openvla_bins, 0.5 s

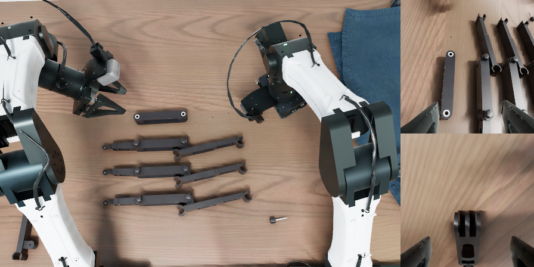R 199 -78 947, 18 25 95, -48 -82 31, 62. L -172 -71 830, 80 28 53, 7 84 -54, 52. Camera 907, -2 -34 -94

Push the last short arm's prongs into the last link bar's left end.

128 127 137 130 127 129 174 128 128 128 128 128 128 147
